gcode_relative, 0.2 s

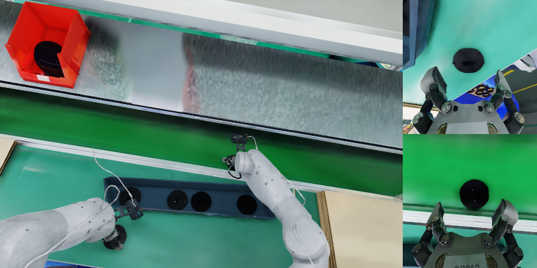R 659 -214 19, 47 1 -88, 2 -100 0, 113. L 297 238 47, 3 -5 -100, -79 -61 1, 113. Camera 148 24 1016, 54 -6 -84, 7 -99 11

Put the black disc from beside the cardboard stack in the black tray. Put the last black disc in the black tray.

T1 G91 G1 X3.6 Y-4.1 Z-1.6 A0.1 B-0.3 C-0.3 S113.5
T2 G91 G1 X-0.9 Y2.1 Z-1.2 A0.5 B0.2 C-0.2 S113.8
